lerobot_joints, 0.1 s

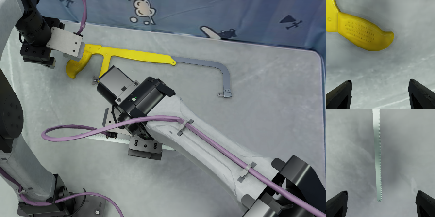R joints 55 103 79 -64 0 -34, 188 47 114, 2 2 -100, 100 0 2, 69. L joints 15 113 88 -66 0 105, 356 322 98, -1 -1 -100, -100 1 1, 57. Camera 53 -5 800, 28 4 -96, 15 -99 0
{"right_j1.pos": 55.5, "right_j2.pos": 103.3, "right_j3.pos": 78.6, "right_j4.pos": -63.9, "right_j5.pos": 0.2, "right_j6.pos": -34.3, "right_grip.pos": 77, "left_j1.pos": 14.6, "left_j2.pos": 112.8, "left_j3.pos": 88.1, "left_j4.pos": -65.9, "left_j5.pos": 0.3, "left_j6.pos": 105.4, "left_grip.pos": 64}

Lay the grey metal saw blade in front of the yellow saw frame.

{"right_j1.pos": 55.1, "right_j2.pos": 102.2, "right_j3.pos": 77.4, "right_j4.pos": -65.3, "right_j5.pos": 0.0, "right_j6.pos": -35.8, "right_grip.pos": 79, "left_j1.pos": 14.6, "left_j2.pos": 112.8, "left_j3.pos": 88.1, "left_j4.pos": -65.9, "left_j5.pos": 0.3, "left_j6.pos": 105.4, "left_grip.pos": 64}
